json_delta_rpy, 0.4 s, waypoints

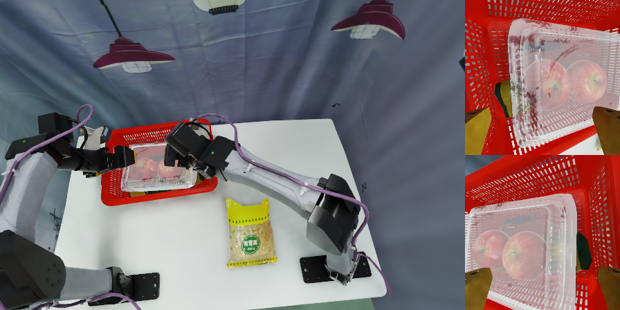R 337 93 150, 43 37 -82, -2 -91 -42, 93. L 337 295 147, 24 -41 -88, 0 -90 43, 92. Camera 32 -19 803, 42 -3 -91, -9 -100 -1

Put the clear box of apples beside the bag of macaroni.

{"right": {"position": {"x": -2.4, "y": 13.5, "z": -22.8}, "rotation": {"roll": 0.1, "pitch": -0.3, "yaw": 0.0}}, "left": {"position": {"x": 0.1, "y": -13.1, "z": -23.6}, "rotation": {"roll": -0.2, "pitch": 0.1, "yaw": 0.2}, "grip": 1.00}}
